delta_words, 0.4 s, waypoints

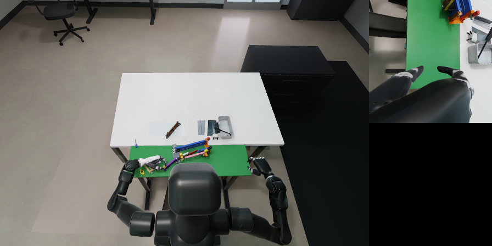R 397 1078 420, -44 82 36, -2 -41 91, 23, tips 2 91 166, 2 134 185, -10 96 122, -27 101 119, -48 106 117. L -125 1177 439, 80 32 -51, 53 0 85, 21, tips -4 104 163, -3 145 171, 7 110 114, 24 113 115, 42 111 114. Camera 1249, 1 83 56, 100 -1 0

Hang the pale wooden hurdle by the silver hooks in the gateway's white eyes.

R right 0 tipaway 0 open 4i500500500 L left 9 up 12 away 5 tipaway 0 open 6t500500500i500500500
